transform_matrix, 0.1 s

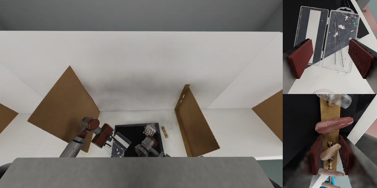R 184 -21 14, 0 1 -100, -86 -51 -1, 21. L 287 228 108, -18 -39 -90, -90 44 -1, 50. Base. Camera 63 -3 970, 66 -1 -75, -1 -100 1
right matrix: 0.510 -0.860 0.005 0.184 -0.860 -0.510 0.006 -0.021 -0.002 -0.007 -1.000 0.014; gripper: 0.021
left matrix: -0.400 -0.899 -0.179 0.287 -0.811 0.438 -0.388 0.228 0.427 -0.010 -0.904 0.108; gripper: 0.050
base: 0.000 0.000 0.000

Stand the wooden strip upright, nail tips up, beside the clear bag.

right matrix: 0.510 -0.860 0.006 0.183 -0.860 -0.510 0.006 -0.020 -0.002 -0.008 -1.000 0.021; gripper: 0.000
left matrix: -0.401 -0.899 -0.179 0.287 -0.811 0.439 -0.388 0.228 0.427 -0.011 -0.904 0.108; gripper: 0.051
